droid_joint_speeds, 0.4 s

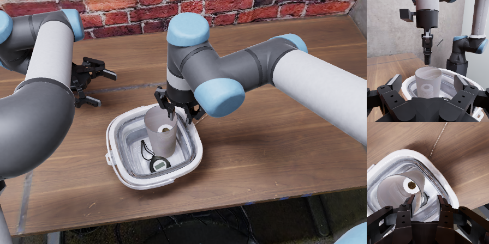R joints -163 -81 103 -114 -87 44, 474 46 203, 2 6 -100, -46 -88 -6, 35. L joints -175 -46 62 -30 -146 169, 567 226 235, -46 -88 -13, -88 47 0, 85. Camera 22 110 875, 54 -9 -84, -16 -99 0

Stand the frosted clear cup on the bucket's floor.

[-0.31, -0.38, 0.06, 0.35, 0.01, -0.31, 0.59, 0.00, 0.00, 0.00, 0.00, 0.00, 0.00, 0.00]
